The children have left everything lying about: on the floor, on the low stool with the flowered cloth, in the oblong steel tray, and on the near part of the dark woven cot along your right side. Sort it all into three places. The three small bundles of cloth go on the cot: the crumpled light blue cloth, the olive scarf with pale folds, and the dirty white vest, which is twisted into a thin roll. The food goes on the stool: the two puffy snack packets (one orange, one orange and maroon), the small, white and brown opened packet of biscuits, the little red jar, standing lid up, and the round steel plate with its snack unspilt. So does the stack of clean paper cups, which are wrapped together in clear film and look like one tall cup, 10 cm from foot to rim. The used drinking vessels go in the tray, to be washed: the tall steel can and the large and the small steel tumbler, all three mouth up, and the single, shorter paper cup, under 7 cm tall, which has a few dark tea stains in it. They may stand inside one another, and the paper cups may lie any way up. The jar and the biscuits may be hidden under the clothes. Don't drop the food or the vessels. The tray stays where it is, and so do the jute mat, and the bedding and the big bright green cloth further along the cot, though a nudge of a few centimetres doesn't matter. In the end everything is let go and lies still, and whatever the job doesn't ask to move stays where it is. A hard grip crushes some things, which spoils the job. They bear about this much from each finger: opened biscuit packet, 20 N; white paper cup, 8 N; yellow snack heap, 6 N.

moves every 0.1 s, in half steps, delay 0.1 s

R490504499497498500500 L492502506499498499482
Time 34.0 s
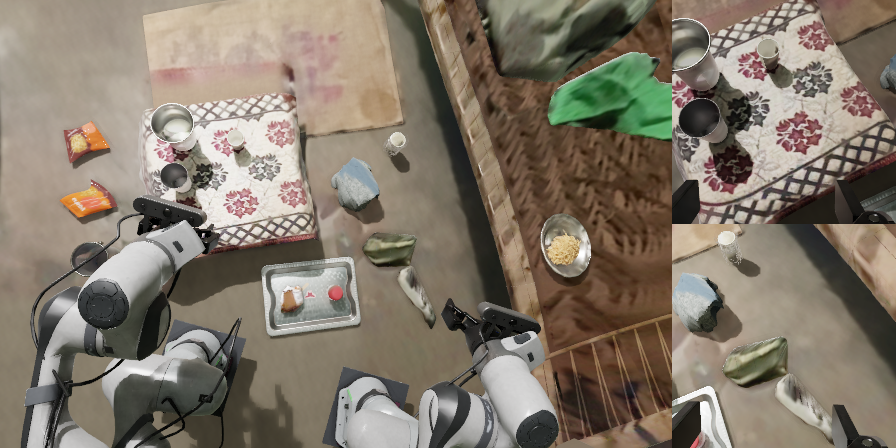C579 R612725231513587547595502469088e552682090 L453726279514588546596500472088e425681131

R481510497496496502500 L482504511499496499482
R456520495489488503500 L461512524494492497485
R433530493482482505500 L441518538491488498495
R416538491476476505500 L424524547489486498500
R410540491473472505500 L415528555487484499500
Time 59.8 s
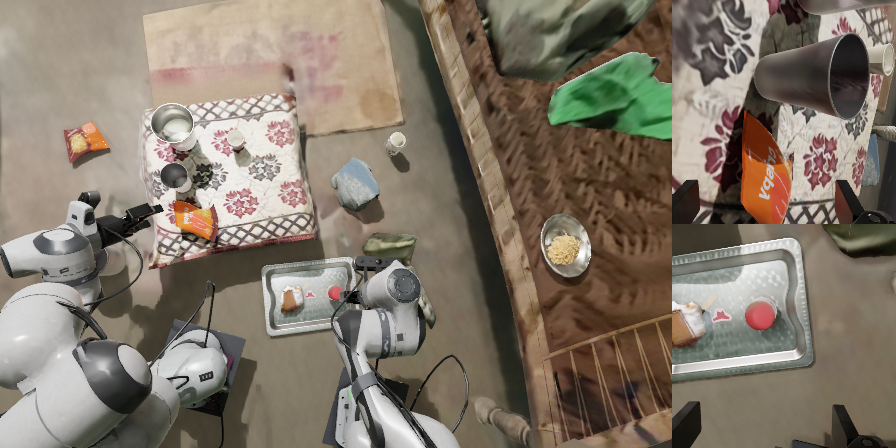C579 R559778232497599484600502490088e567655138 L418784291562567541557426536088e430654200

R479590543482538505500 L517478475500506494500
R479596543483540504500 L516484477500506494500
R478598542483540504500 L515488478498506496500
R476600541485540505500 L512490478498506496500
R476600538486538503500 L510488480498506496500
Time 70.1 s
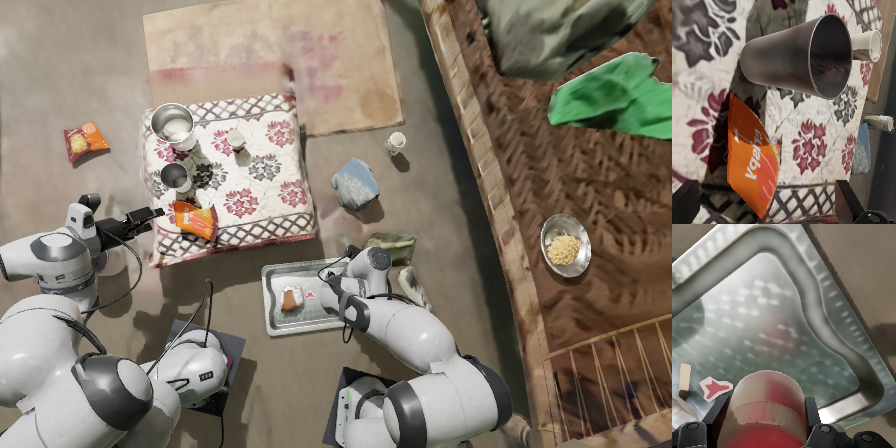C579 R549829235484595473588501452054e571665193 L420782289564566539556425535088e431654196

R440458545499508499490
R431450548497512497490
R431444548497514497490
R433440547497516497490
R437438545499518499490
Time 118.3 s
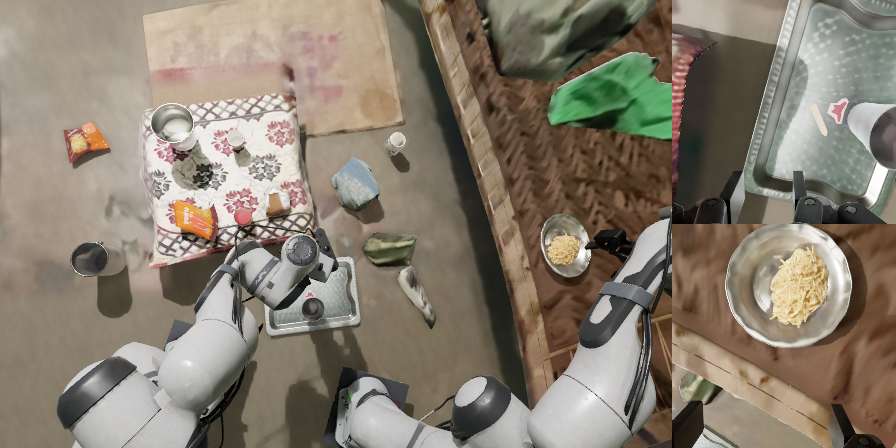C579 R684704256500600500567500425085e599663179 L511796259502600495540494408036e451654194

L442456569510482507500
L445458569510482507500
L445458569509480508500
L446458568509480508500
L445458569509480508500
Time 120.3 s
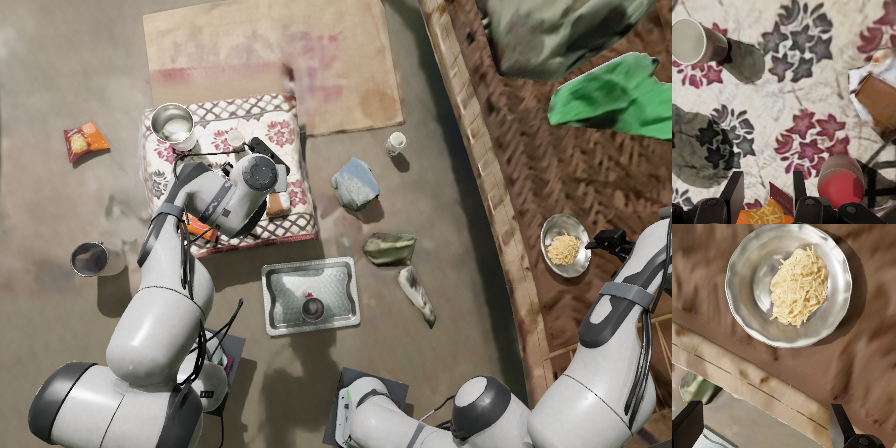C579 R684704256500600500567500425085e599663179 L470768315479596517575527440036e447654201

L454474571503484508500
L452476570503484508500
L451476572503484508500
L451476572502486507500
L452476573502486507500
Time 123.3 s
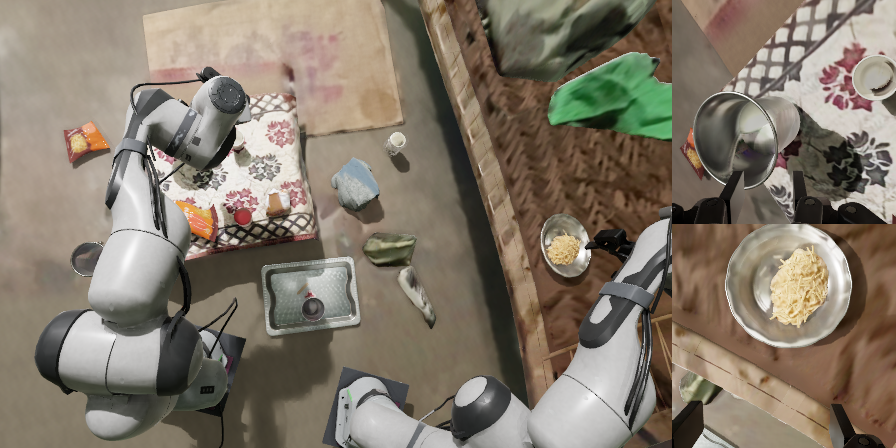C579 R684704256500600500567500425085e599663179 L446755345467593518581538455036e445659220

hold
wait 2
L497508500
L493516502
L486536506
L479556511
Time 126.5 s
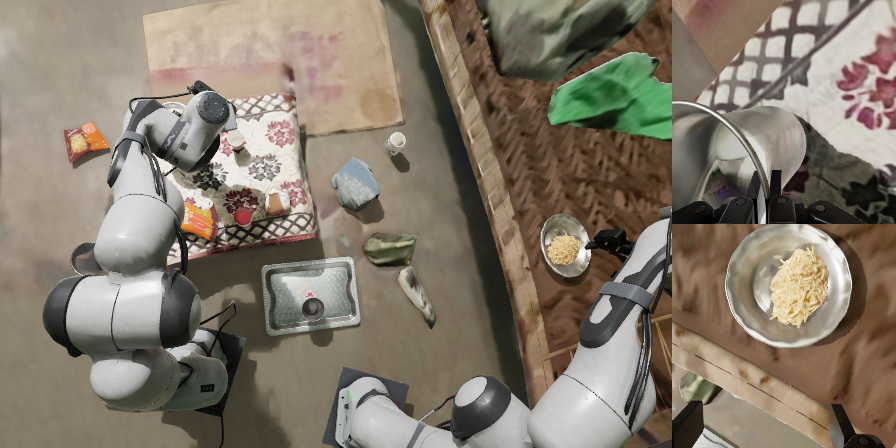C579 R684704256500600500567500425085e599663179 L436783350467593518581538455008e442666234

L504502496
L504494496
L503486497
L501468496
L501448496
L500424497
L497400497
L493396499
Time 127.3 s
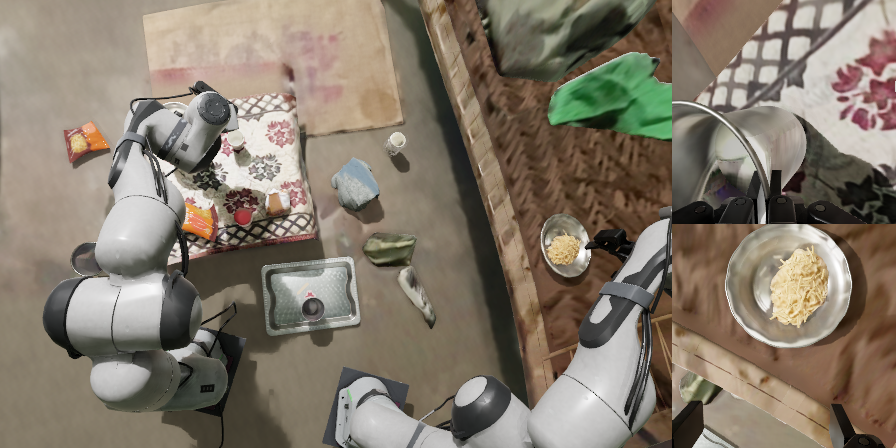C579 R684704256500600500567500425085e599663179 L437779350468593519581538455008e443665232

L491402498
L492422500
L493442502
L496456502
L496460502
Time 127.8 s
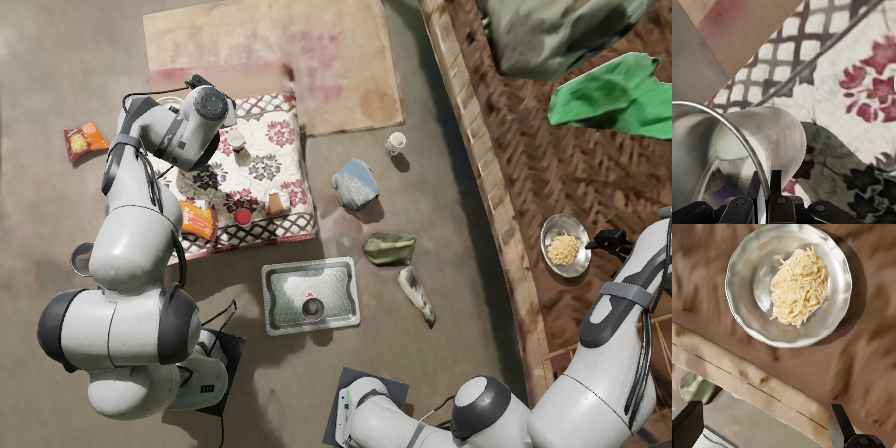C579 R684704256500600500567500425085e599663179 L436773350467592520581538456008e443663228

L494460503
L494462503
L494470503
L494484503
L496498502
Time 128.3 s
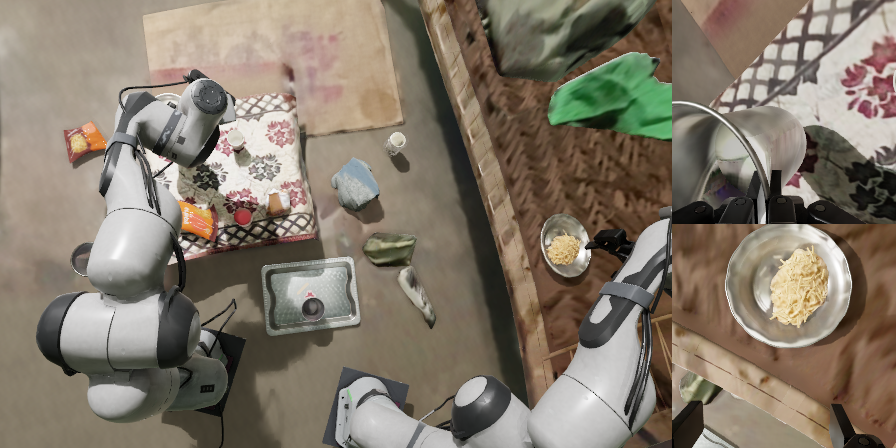C579 R684704256500600500567500425085e599663179 L436767350467593518581538455008e443662227

L497506500
L497510500
L500508500
L501508501
L501508501
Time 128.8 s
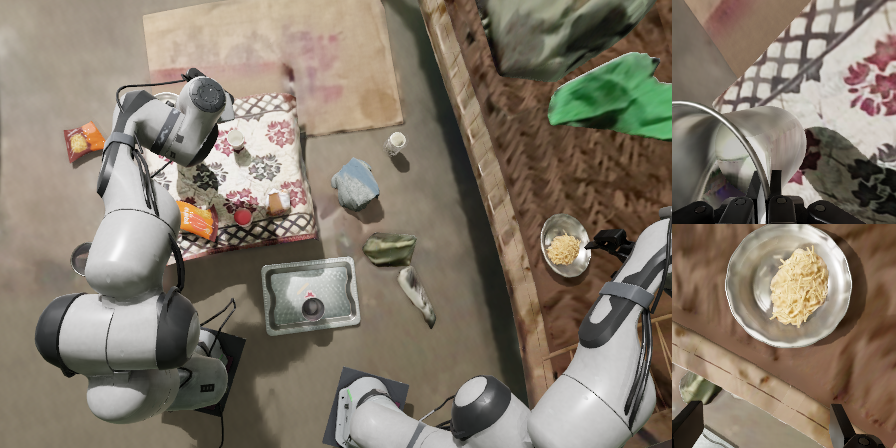C579 R684704256500600500567500425085e599663179 L436767350467593518581538455008e442662227

L501506501
L501504501
hold
hold
hold
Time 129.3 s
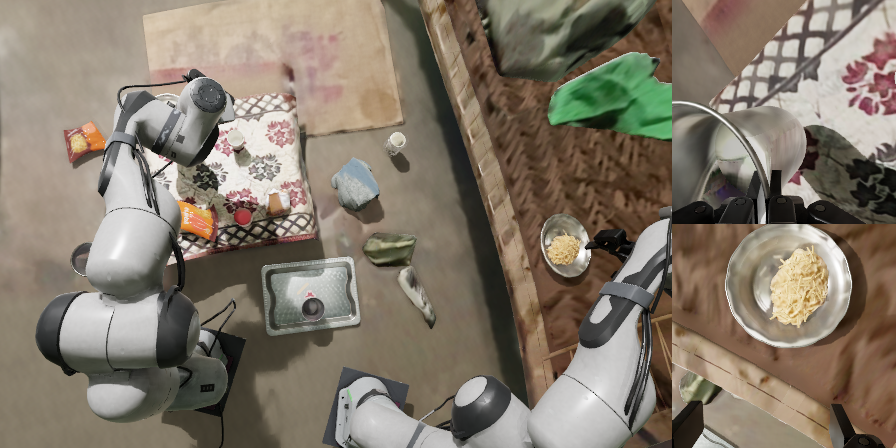C579 R684704256500600500567500425085e599663179 L436768350467593517581537455008e443662228

hold
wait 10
L507500493
L513500485
L532498465500494500493
L550496445500490500493
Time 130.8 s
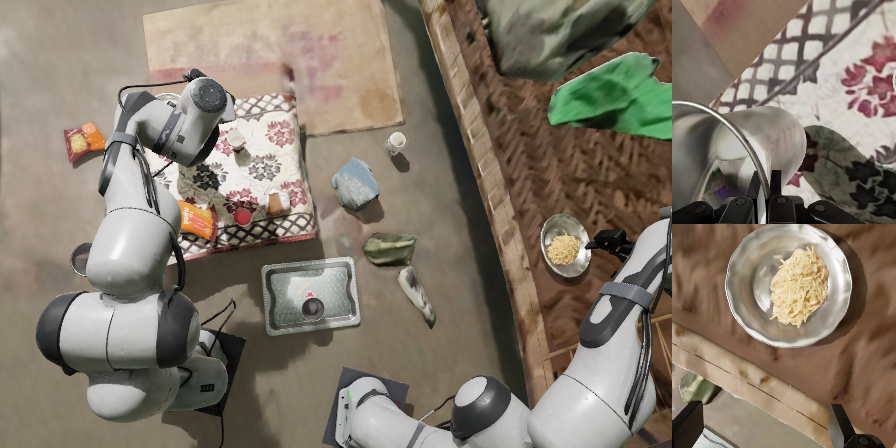C579 R684704256500600500567500425085e599663179 L437768350467593518581537455008e443662227

L560492425500486500493
L564488412499482501493
L561482401497476503493
L555480398496474504493
L551478397496472504493
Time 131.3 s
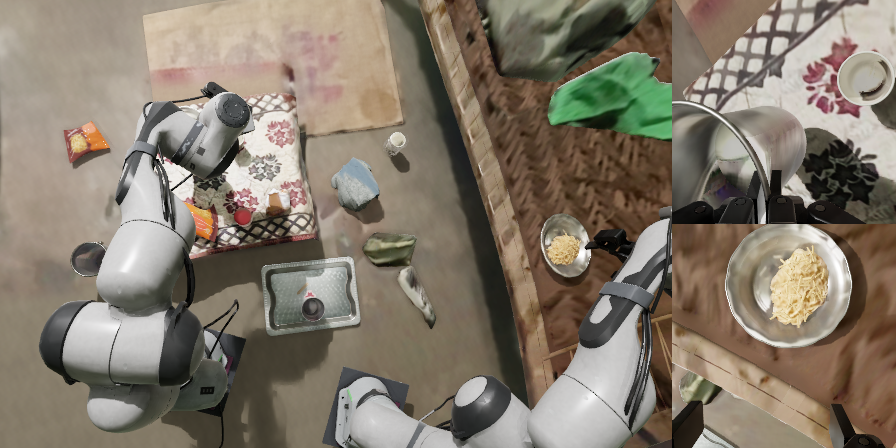C579 R684704256500600500567500425085e599663179 L450768339467593516586537464008e445660222

L548478397497472503493
L548478397497470503493
L546478396497470503493
L545476397496468504493
L545476397496468504493
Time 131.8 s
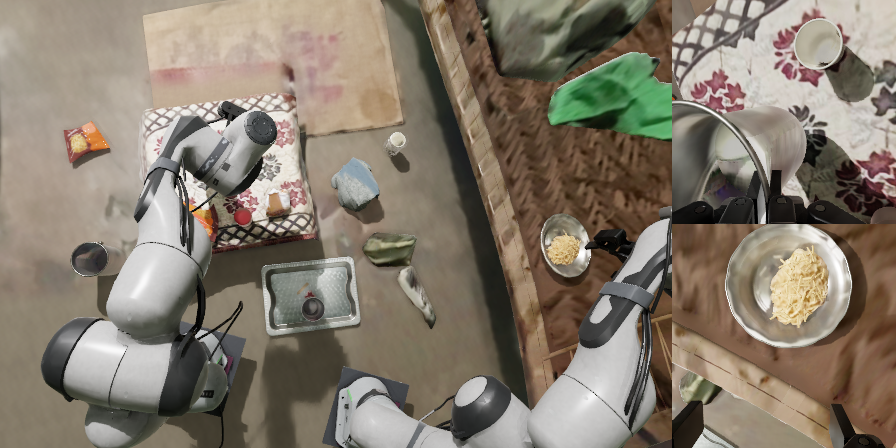C579 R684704256500600500567500425085e599663179 L462765323464593508591537480008e448657213

L544476399499468504493
L544476399499468504493
L542476398499468504493
L539476398496468504493
L539476398496466504493
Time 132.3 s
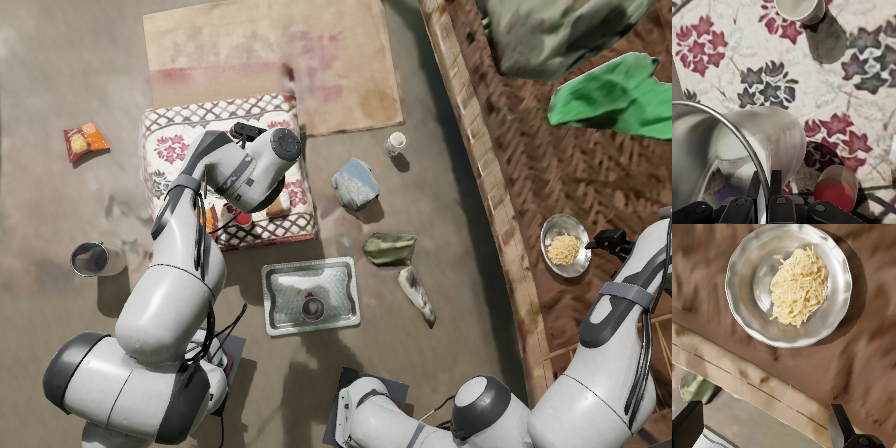C579 R684704256500600500567500425085e599663179 L472763309463593502593537496008e449655207

L538478399496466504493
L538482399499466504493
L539484398499466504493
L539486398497468506493
L539488398496468504493
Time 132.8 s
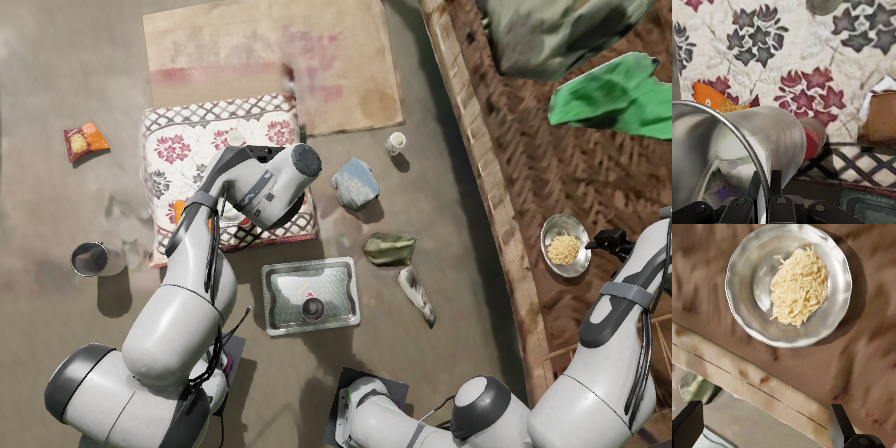C579 R684704256500600500567500425085e599663179 L482762294463593494592537514008e450654202

L538494399496468504493
L538498399497468503493
L537506401497468506493
L538510402497468506493
L537518406497468506493
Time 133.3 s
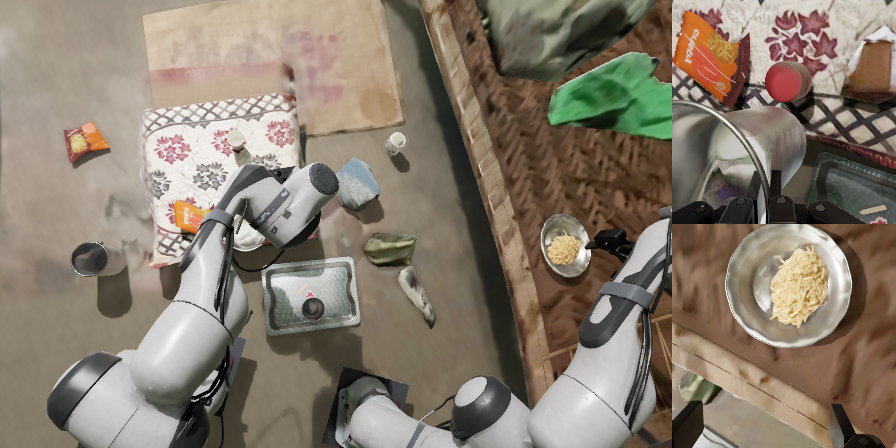C579 R684704256500600500567500425085e599663179 L492764278465593486587537531008e451654198

L537522409497468506493
L536530413496470504493
L536538419497470503493
L538548426497472503493
L541558434499472501493
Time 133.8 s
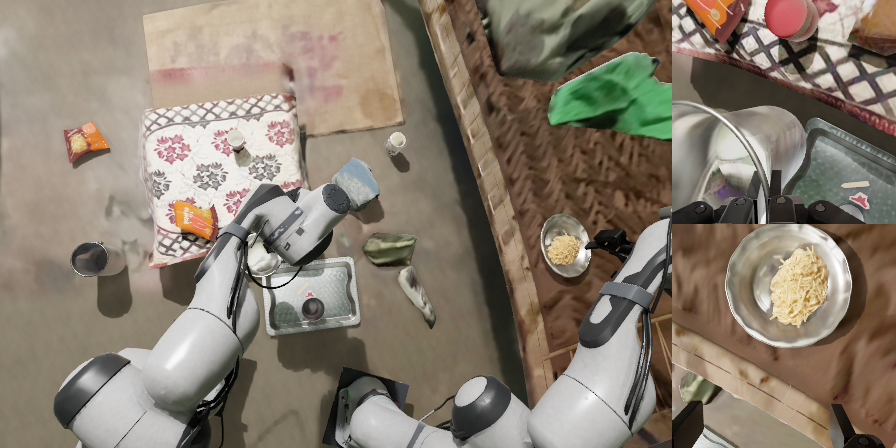C579 R684704256500600500567500425085e599663179 L500771263468592478579539547008e452654198

L544566440499472501493
L544572446499474501493
L543576450497474503493
L543578453497474503493
L542582457496476502493
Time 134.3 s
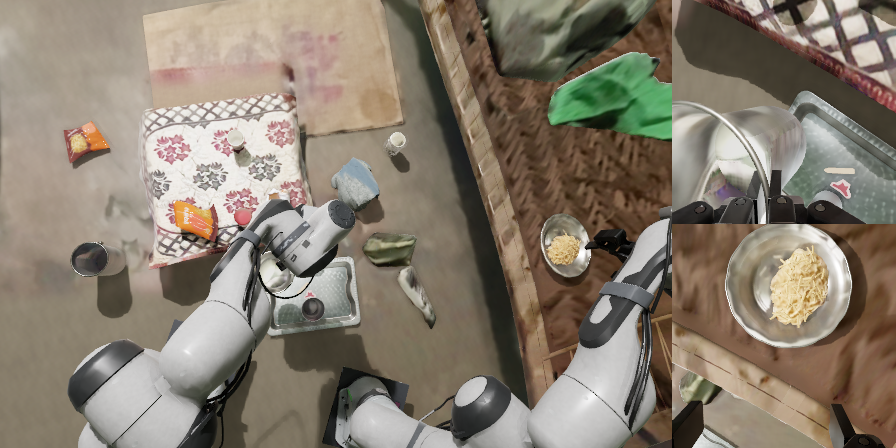C579 R684704256500600500567500425085e599663179 L507783255471592474571539558008e455655203

L542584460496476502493
L541586461496482502493
L539586463496486502493
L538588467497490503493
L531586472497494503493
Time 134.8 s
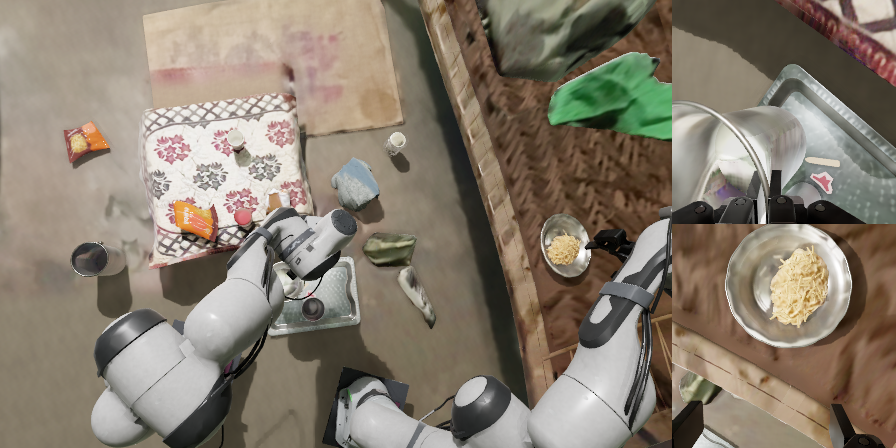C579 R684704256500600500567500425085e599663179 L515799250474592470565539565008e460659213

L520564481
L509558490
L504548496
L501544501
L501534501
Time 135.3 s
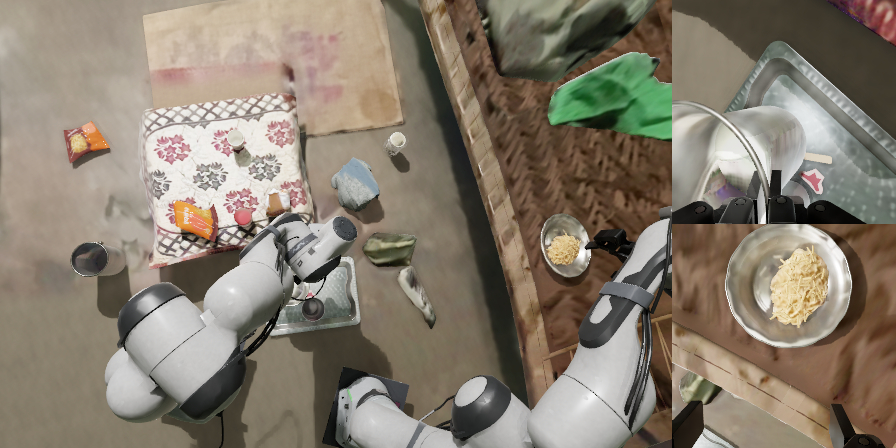C579 R684704256500600500567500425085e599663179 L518811247475592469565539565008e465663221

L499530501
L497526503
L497524503
L497522503
L497518503
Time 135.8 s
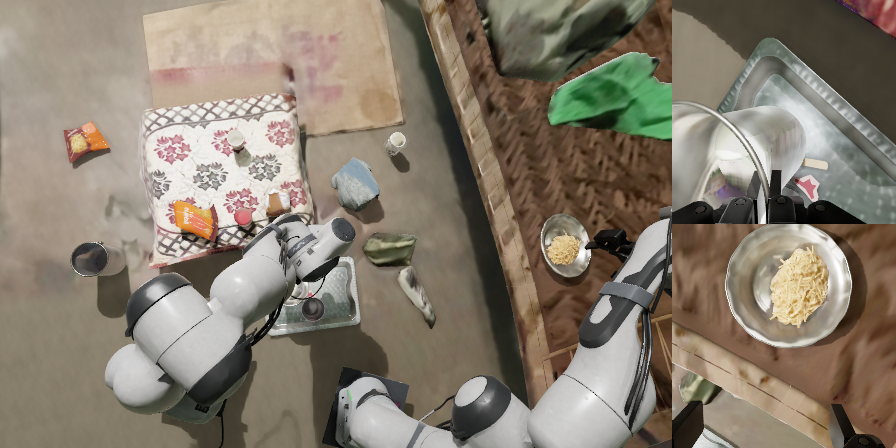C579 R684704256500600500567500425085e599663179 L518815247476592469565539565008e466665224

L497518503
L497518503
L497516503
L496512502
L496508502
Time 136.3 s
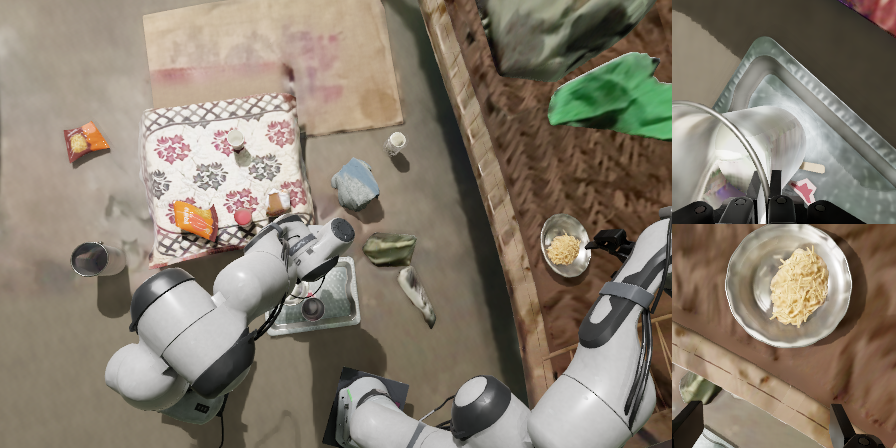C579 R684704256500600500567500425085e599663179 L518818247476592469565540565008e467666226

L496506502503500506521
L496504502503500506521
L496502502503502506520
L493504499502502504510
L491504498
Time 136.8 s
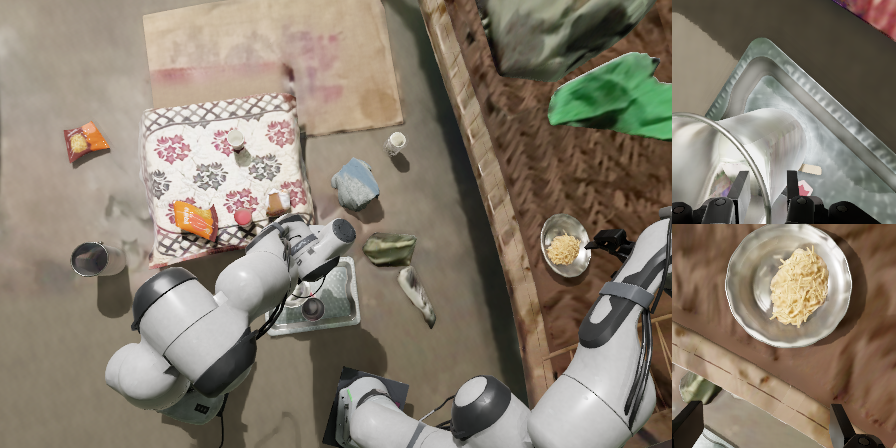C579 R684704256500600500567500425085e599663179 L518818247475592470565539566029e468667226

L491502498
L493502499
L494502497
L496502496
L498502496
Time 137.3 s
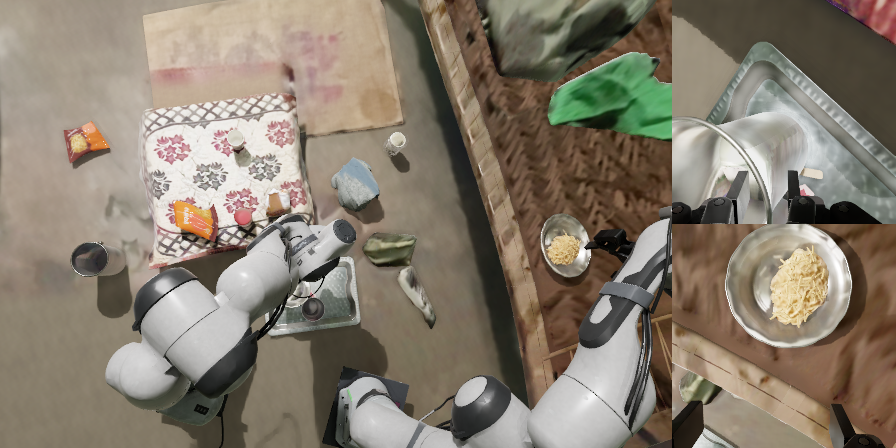C579 R684704256500600500567500425085e599663179 L517818248474592470564540566029e468667226

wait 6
L503490503
L506480505
L513454515
L522426523
L527402536501504499540
L529386543501510499540
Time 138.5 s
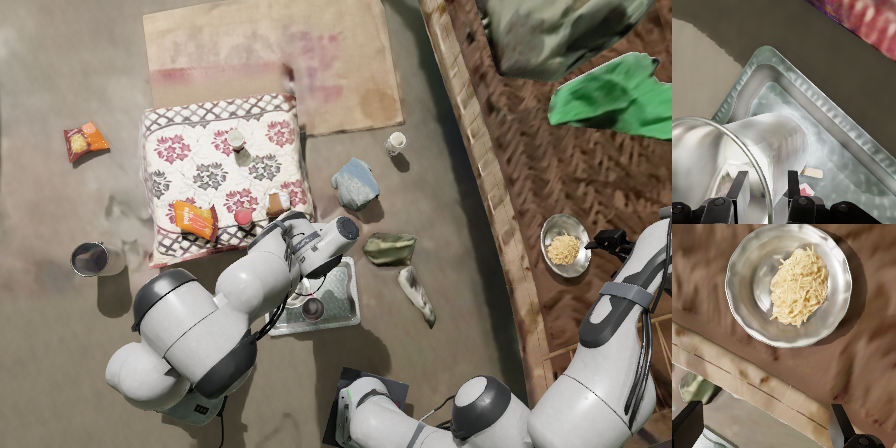C579 R684704256500600500567500425085e599663179 L519811251471591471564541565037e467665224

L514398556504522496540
L500418565507532495535
L484438574510542492525
L471452582508548491516
L464460587508550488506
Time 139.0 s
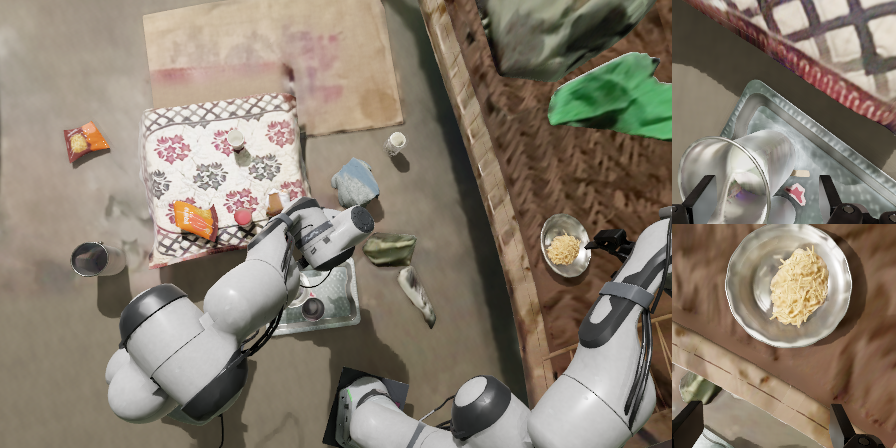C579 R684704256500600500567500425085e599663179 L519798264469593483577536552077e464662219

L462462590508552485500
L463464591508554483500
L466468588508556480500
L464472584506556478500
L461476578506556478500
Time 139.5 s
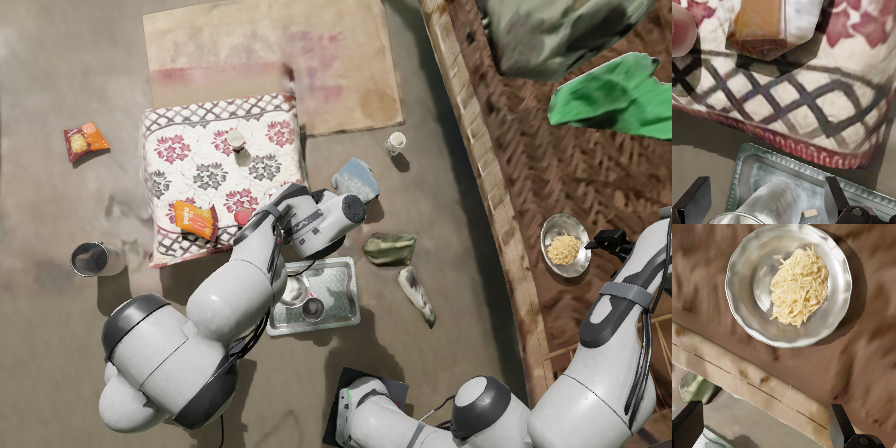C579 R684704256500600500567500425085e599663179 L514792279472596494591528529077e460660216

L461478575505556477500
L459480574505556477500
L459480571506558478500
L459482568506556478500
L459482566506556478500
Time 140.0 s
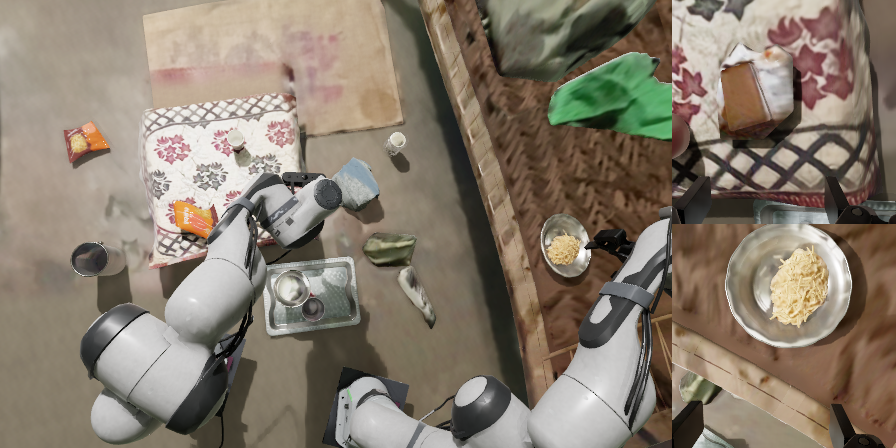C579 R684704256500600500567500425085e599663179 L506789296484599504598517493077e455658214

L459484563506556478500
L460484561506556478500
L459486560506556478500
L459486560506554478500
L457488559509554478500
